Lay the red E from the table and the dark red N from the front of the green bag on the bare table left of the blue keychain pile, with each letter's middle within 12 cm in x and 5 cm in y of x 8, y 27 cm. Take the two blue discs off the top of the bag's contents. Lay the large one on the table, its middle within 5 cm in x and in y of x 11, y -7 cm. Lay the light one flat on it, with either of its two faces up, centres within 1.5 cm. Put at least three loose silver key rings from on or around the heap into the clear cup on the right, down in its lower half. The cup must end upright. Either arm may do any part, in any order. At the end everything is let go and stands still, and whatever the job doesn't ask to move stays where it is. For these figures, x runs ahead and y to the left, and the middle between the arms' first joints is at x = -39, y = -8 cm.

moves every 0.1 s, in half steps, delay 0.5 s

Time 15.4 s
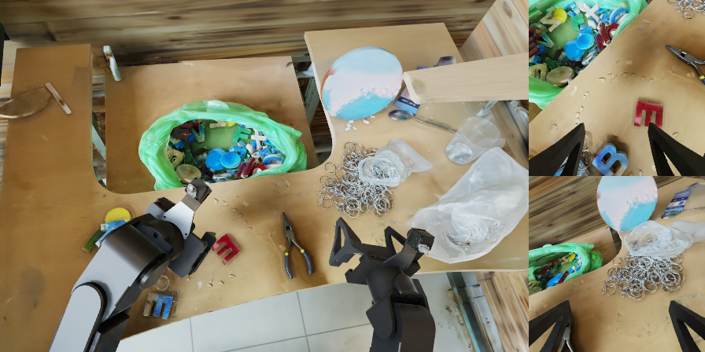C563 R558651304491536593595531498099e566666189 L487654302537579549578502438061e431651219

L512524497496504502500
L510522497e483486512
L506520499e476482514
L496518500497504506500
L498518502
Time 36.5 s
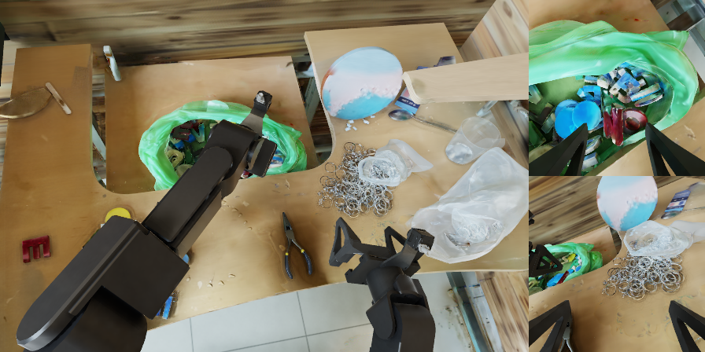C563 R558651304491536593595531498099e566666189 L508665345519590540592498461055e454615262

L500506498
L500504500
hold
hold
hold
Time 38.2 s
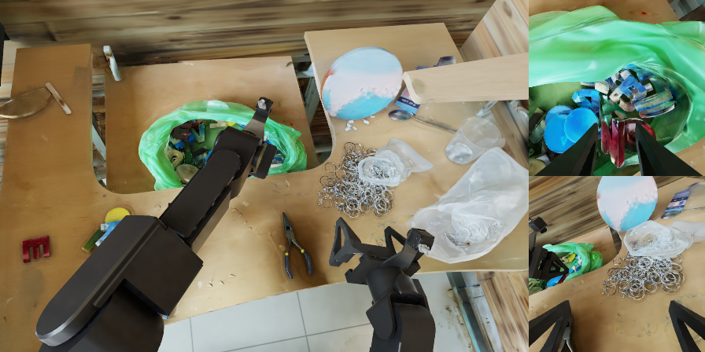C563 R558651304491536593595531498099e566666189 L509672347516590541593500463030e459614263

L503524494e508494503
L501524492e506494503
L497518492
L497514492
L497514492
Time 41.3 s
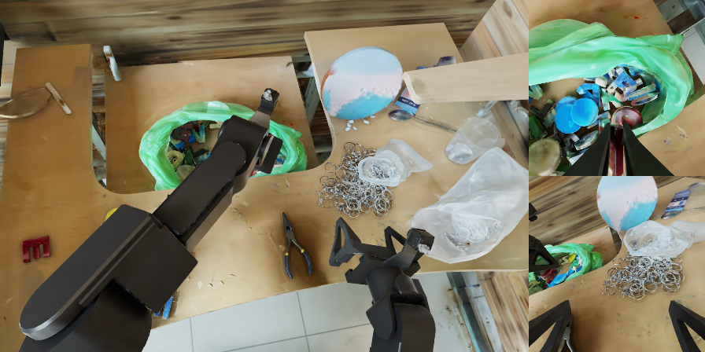C563 R558651304491536593595531498099e566666189 L510661344515591538593500464012e456610264

L503474508
L501478508
L500484504
L500494502
hold
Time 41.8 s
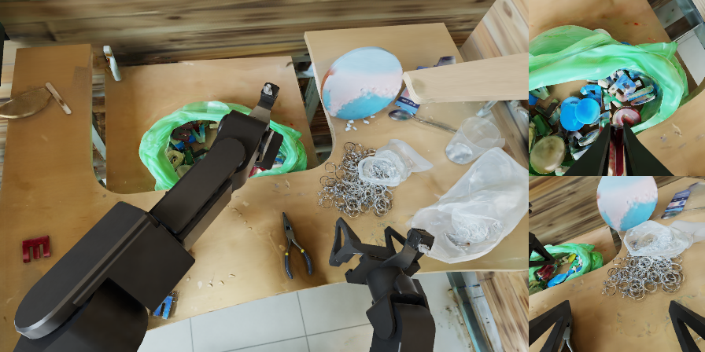C563 R558651304491536593595531498099e566666189 L510660345515591539593500463012e455609265

hold
hold
L500500500e500502500
L500496500502502500500e496508496
L496494500504504500500e493520491
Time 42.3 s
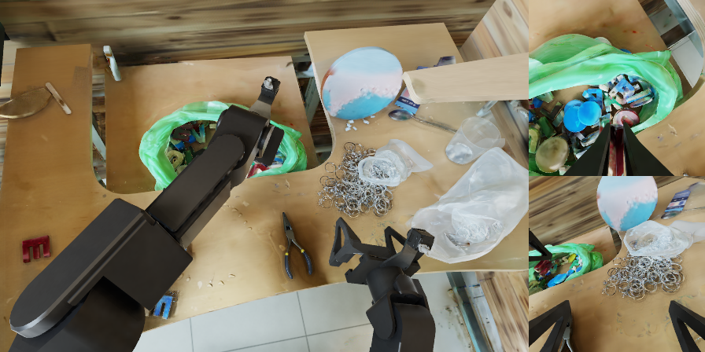C563 R558651304491536593595531498099e566666189 L510657346516590541593500463012e454609265

L492494497506504499500e488536483
L485498492508504497500e484550476
L471508487508502497500e479562468
L453504491510498499500e478566462
L434496495512494501500e480568458
L416496493512488503500e483570454
L395502489509482507500e481572448
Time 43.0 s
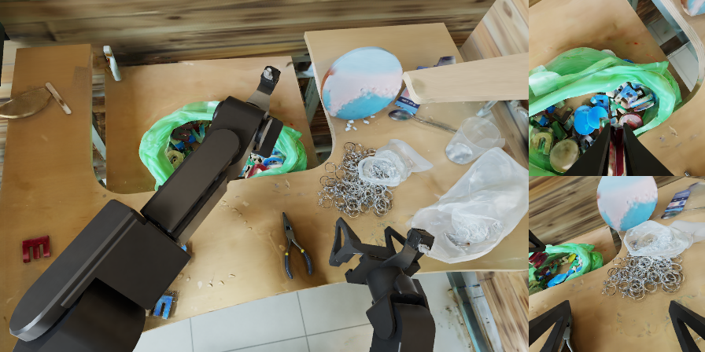C563 R558651304491536593595531498099e566666189 L509651348517587547592503460012e452613263

L373510483509478511500e482572442
L354514475507474513500e482570438
L339522461502470516500e485568434
L330526448500466518500e487562434
L334530435496466518500e489558434
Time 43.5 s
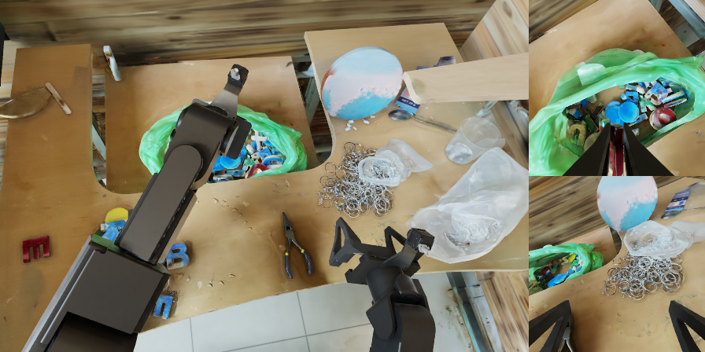C563 R558651304491536593595531498099e566666189 L489648348507582557594514468012e448628253

L339532425494466519500e490552437
L352530418492466519500e494544441
L372530418490470517500e495538447
L395526425491476513500e497530455
L422522438491480511500e498522466
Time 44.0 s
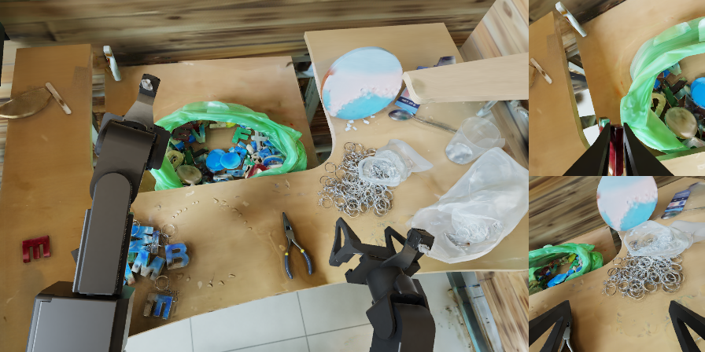C563 R558651304491536593595531498099e566666189 L448651339477578557594533494012e445642240

L452516457493488507500e498516476
L482514478496496504500e499510486
L493512485
L497512488
L497514488
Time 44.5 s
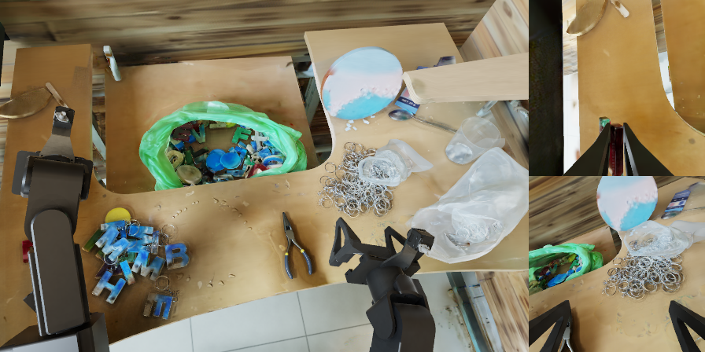C563 R558651304491536593595531498099e566666189 L416655322453577543588546514012e443650230

L497514488
L497514488
L499510492
L498502496
hold
hold
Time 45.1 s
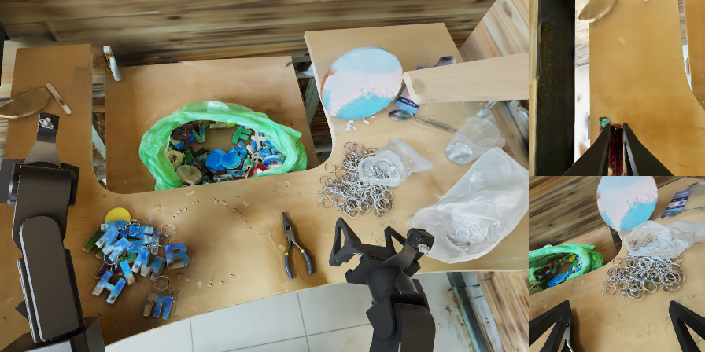C563 R558651304491536593595531498099e566666189 L415655321451577542587547515012e443650228

hold
hold
hold
hold
R487500507496496498460 L500510500
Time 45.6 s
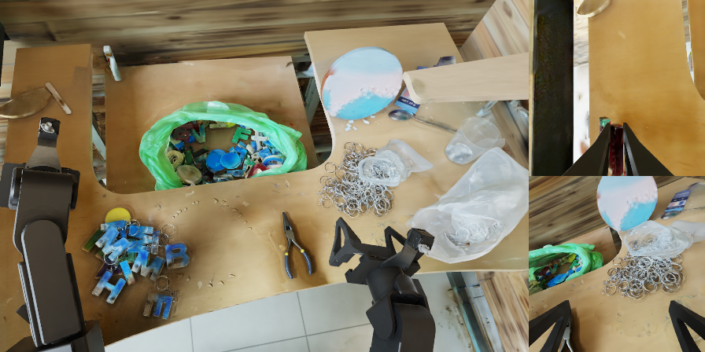C563 R558651304491536593595531498099e566666189 L415657320451577541587548514012e443651227

R473502511490494495460 L500518500
R453498525487490491470 L500532500
R432494537483484490490e512496578 L502538500
R442496532486488495500e519494566 L502536500e517506496
R446500533487486489500 L504532498e516506498
R448510535479486486500 L508526501499500494500
R446504539485488490500 L516526504
R445504543487488491500 L516524502
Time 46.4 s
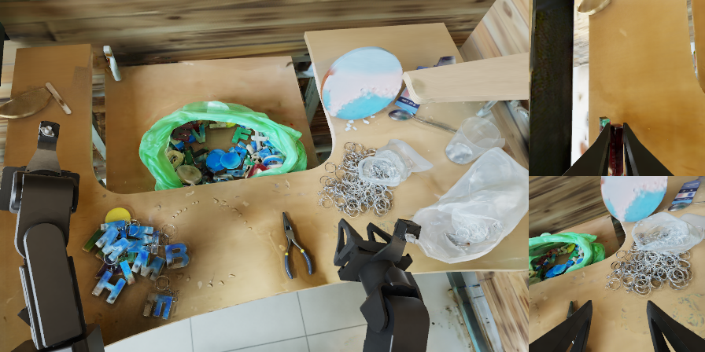C563 R550652307487547587596527500054e566666196 L414659320450576542586548516012e443652226

R445520545481486490500e506478577 L516520502
R441518550483486492500e506474583 L516518504
R446516553483486488500 L516516504498502496540
R456526554479488488500 L516516504498502496540
R452528555479488488500 L516514504498502496540
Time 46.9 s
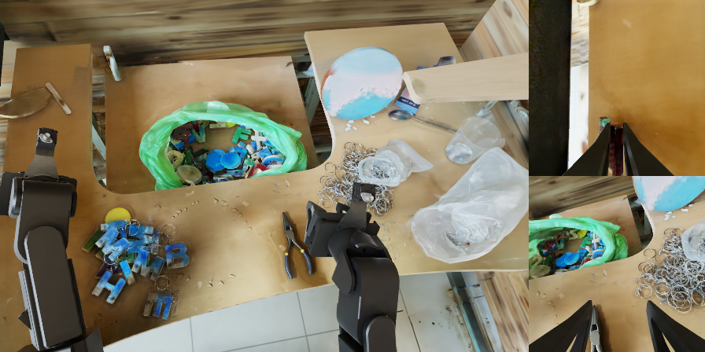C563 R539653314484560579598517507054e566663213 L412662319449575541585550516012e444653225

R448526555481488488500 L524506504498500496528
R442526552481486490500e490454581 L530498505498500496515
R442526552479486490500e491446584 L531486507498502498505
R450524555479486486500 L531470511500502500490
R454528554479490488500 L536458518502502500495e532492523
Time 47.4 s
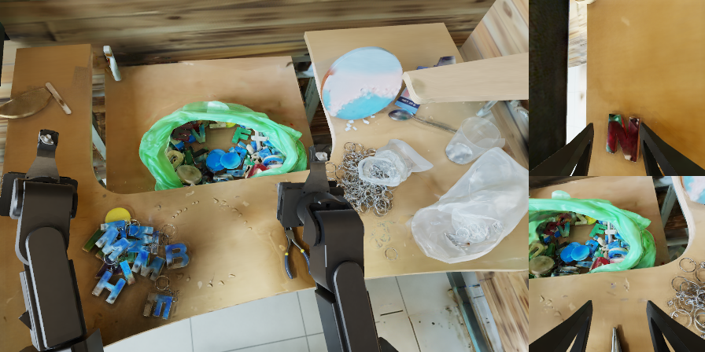C563 R526657326481573566598511515054e564657231 L412663319449575541585550516057e444653225

R452530551479490488500 L544450523506504499495e535490528
R441534544479488490500e467428571 L543444529509502495500
R448536541483490492500e469426567 L526448523506500499500
R466536535485492488500 L522456520506502501500
R476542518487496493500 L518468516506502499500
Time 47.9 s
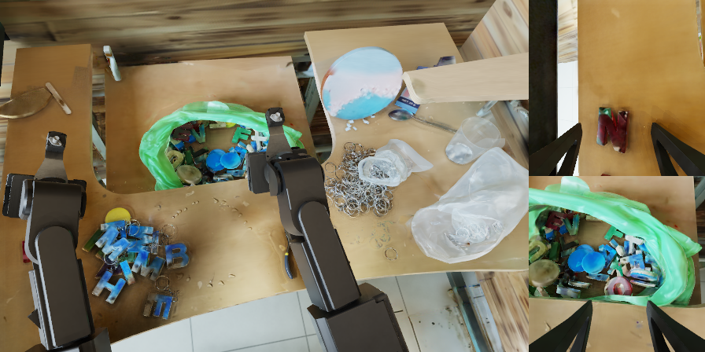C563 R514662340482584552597506524054e560644249 L416663318448577537585550514063e447653226

R477538508492498497500 L513474513
R482534502494498497500 L509476513
R486526503 L509476515
R485514507 L509476515
R485506505 L507482511
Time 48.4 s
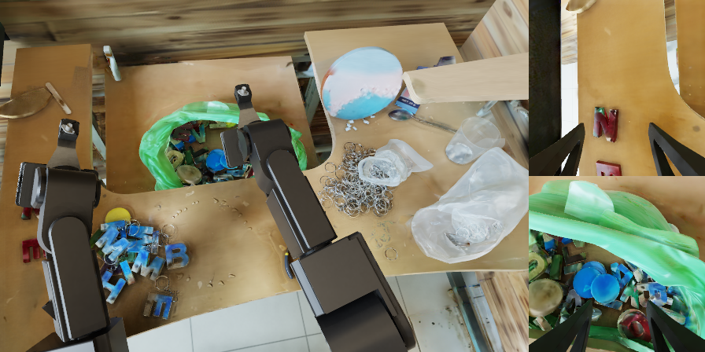C563 R503668350483590541595504531054e553631263 L422658320450578538586548515062e451652229

R488506503 L506494505
R488508503e497478514
R488510503e494474516
R501508508501498492500
R501506506
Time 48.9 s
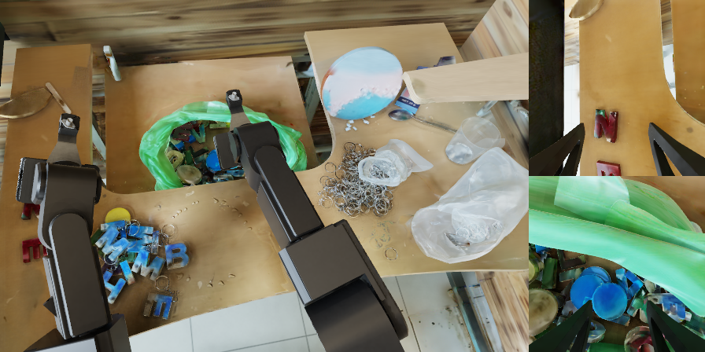C563 R501675350484591539595503532054e550626265 L423655322450577540587548515062e452651230

Le510500501
R494496501 Le510500501
R494494501
R494494501 L492500497
R496494502 L492500497
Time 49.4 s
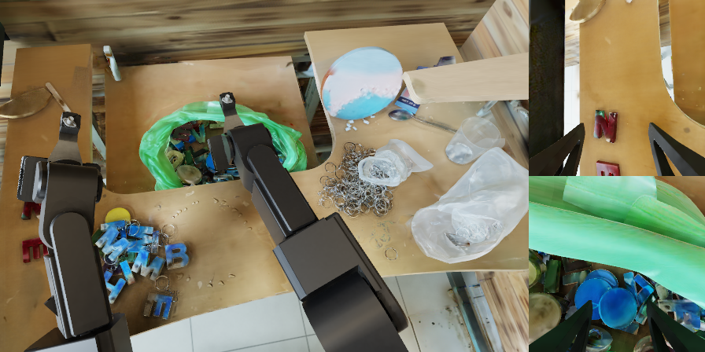C563 R499677351484591538594503533054e549623267 L423655322450577540587548515062e452651230

R498496502 L494500499
R498498500
hold
hold
hold
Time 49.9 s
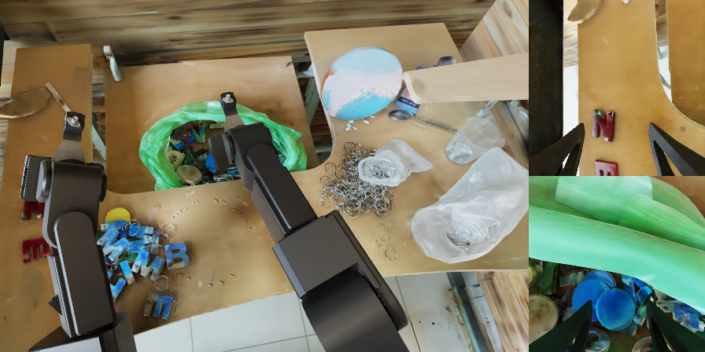C563 R498677351484591538594503533054e548623267 L424655322450577540586548515062e453651231

R498508496500500504500
R499514494501502508500
R501520490499502506500
R503524486497500506500
R505526488
R507526491
R507524493
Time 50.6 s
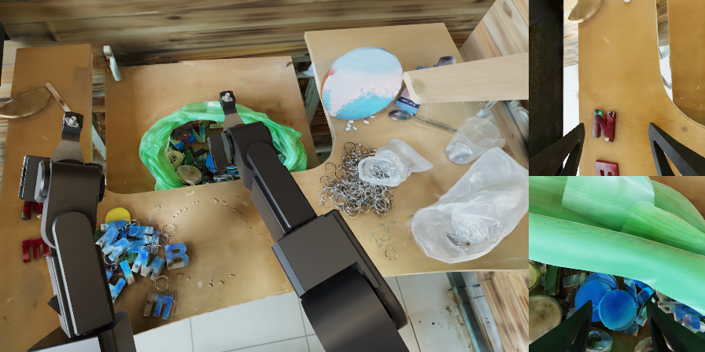C563 R498676351482590539594504533054e548623267 L424655322450577540587548515062e453651231

R509522491
R509520489
R511522489
R509520491
R509518493
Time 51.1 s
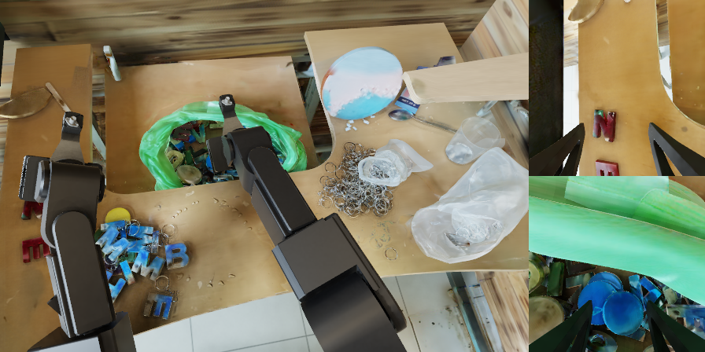C563 R496678351479589540594507533054e548624267 L424655322450577540587548515062e453651231

R511518493
R507516493
R505510494
R502504498
hold
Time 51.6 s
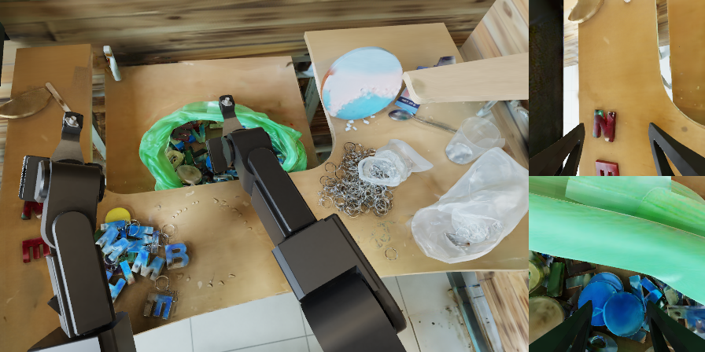C563 R496679350479590539594507533054e548624267 L424655322450577540587548515062e453651231

hold
hold
R502502500
hold
hold
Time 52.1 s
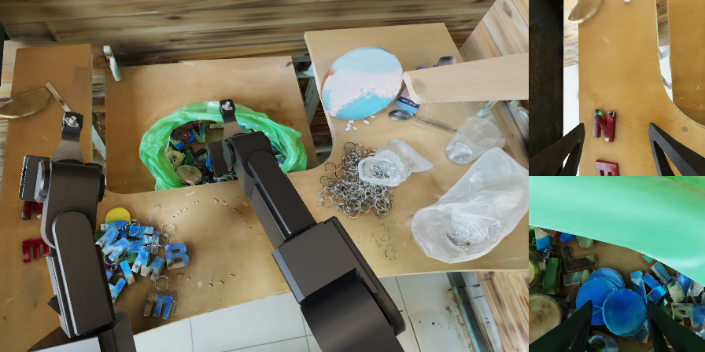C563 R497681349479590538594508533054e548625266 L424655322450577540587548515062e453651231

R502502500500502500495
R502502500500502500495
R500502498500500500494
R500502500500500500494
R500500500500500500494
R500500500500500500494
R502500500500500500494
R502500500500500500495
R500500500500500500495
R500486502500500500507
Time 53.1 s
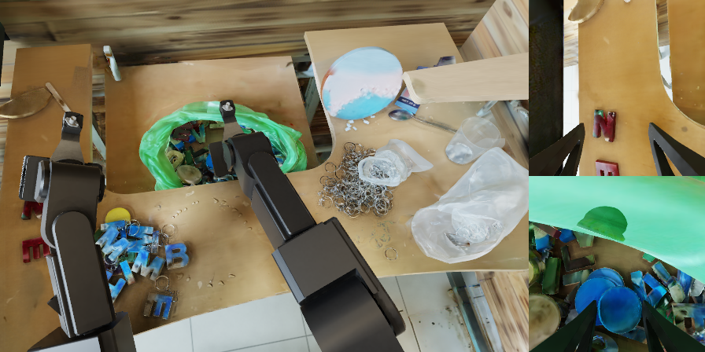C563 R497681349479590538594508533043e548625266 L424655322450577540587548515062e453651231

R502472502
R502450504
R497430510
R491428513508498503500
R489438513508498503500
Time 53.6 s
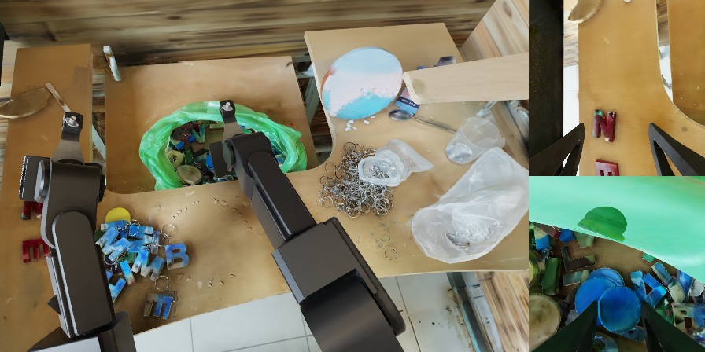C563 R497681349479590538594508533043e549625266 L424655322450577540587548515062e453651231

R495458512506498501500e511486511
R499470512506498501500e511486511
R503478512506498497500
R495474512506500499500
R491472511506498501500
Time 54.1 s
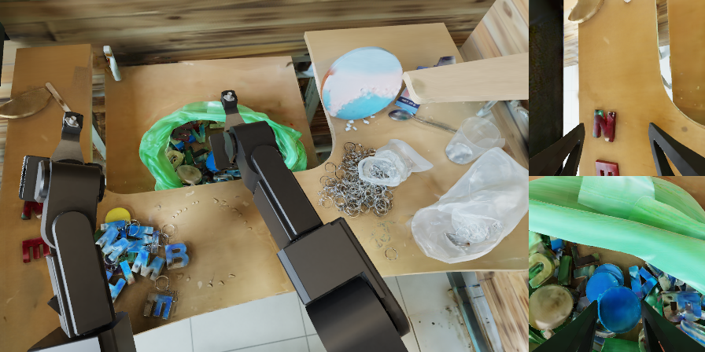C563 R497672348479591536594509532043e550626266 L424655322450577540587548515062e453651231

R489472511508496501500
R491474511506498501500
R495482508
R498492504
hold
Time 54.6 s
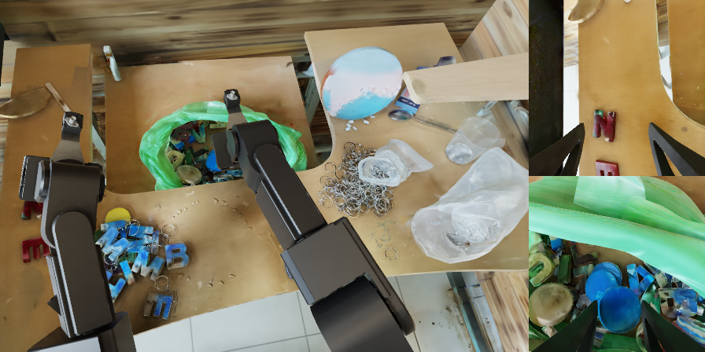C563 R498672348480591535595509531043e552625266 L424655322450577540587548515062e453651231

hold
hold
R509486491 L517498508498504496500
R520470484 L534498518497508490500
R538458484506502501500 L557496530498514482500
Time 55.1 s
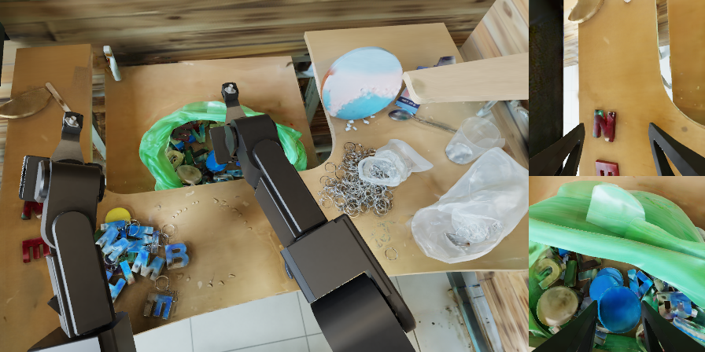C563 R497669350479590537594509532043e553625266 L424655322450577540587548515062e454650231

R557474472506504501500 L573498536496518478500
R560482468 L575506532494516477500
R563486470510502501500e571534473 L569506531494514479500
R567486477516504502500e574532469 L571506531494516479500
R573498471514502497500 L573506534494518477500
R547510475506502501500 L550508521495512485500
R545506476508502501500 L551510517493510485500e499488514
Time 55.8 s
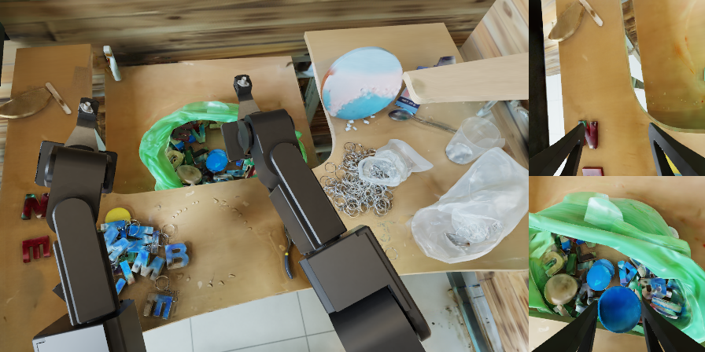C563 R506659345480590540595507532043e561630264 L435652329466583545593536505062e457647236

R559502476510504501500 L564514521494514481500e498484518
R579506470512506499500 L567510529493518485500
R562510480506506499500 L546508519495512487500
R538506486504504500500e538504482 L555510516493512487500
R527500489506502503500e532502485 L573516518494516481500
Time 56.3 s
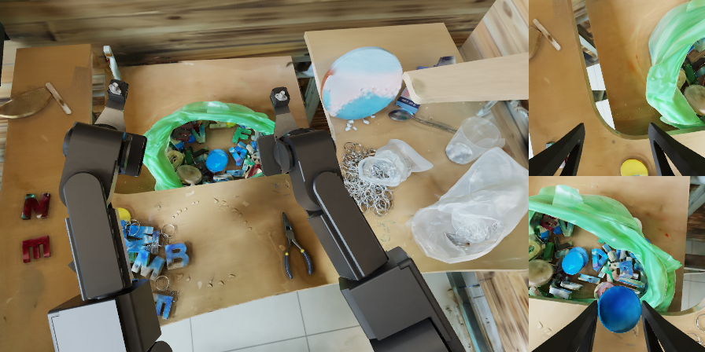C563 R519656341481585550595503531043e576636257 L450651335487588546598518493062e461643242

R532502483506500501500 L586514523494518477500e502478522
R530514485 L557512514493512485500e491486513
R511518487 L541522512492512495500
R505510494 L554526518493512487500
R505510494 L566528519494514483500
